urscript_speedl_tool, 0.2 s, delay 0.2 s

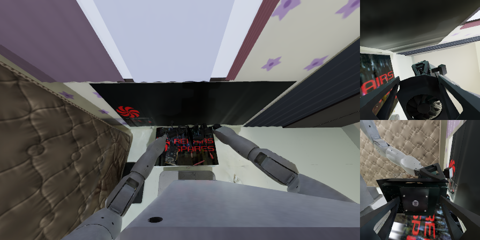R 97 772 287, -98 -2 -21, -21 9 97, 89. L 47 779 337, 92 -2 40, 6 -98 -20, 84. Base. Camera 1027, 0 88 47, 100 0 0

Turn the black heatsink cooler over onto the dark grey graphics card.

speedl(in_tool([0.011, -0.001, -0.010, -0.01, -0.01, 0.01]), a=5) # right
rq_move(0) # right
speedl(in_tool([0.000, 0.009, 0.003, -0.01, 0.00, 0.00]), a=5) # left
rq_move(134) # left
set_base([0.000, 0.000, 0.00])
